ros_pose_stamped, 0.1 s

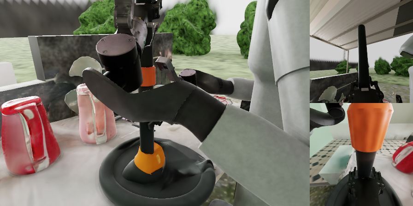R 316 253 218, 8 96 -26, 100 -8 0, 62. L 316 240 536, 42 -77 47, -88 -48 0, 42. Camera -23 659 473, 55 -76 -35, -81 -59 -1
right_pose: {position: {x: 0.3165, y: 0.2527, z: 0.2185}, orientation: {x: -0.584, y: -0.538, z: -0.449, w: 0.411}}
right_gripper: {position: 0.0622}
left_pose: {position: {x: 0.3158, y: 0.2401, z: 0.5357}, orientation: {x: 0.443, y: -0.263, z: 0.737, w: 0.437}}
left_gripper: {position: 0.0418}

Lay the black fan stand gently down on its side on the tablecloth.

right_pose: {position: {x: 0.3186, y: 0.2473, z: 0.2265}, orientation: {x: -0.579, y: -0.529, z: -0.455, w: 0.422}}
right_gripper: {position: 0.0619}
left_pose: {position: {x: 0.3196, y: 0.2237, z: 0.5429}, orientation: {x: 0.451, y: -0.275, z: 0.730, w: 0.435}}
left_gripper: {position: 0.0000}
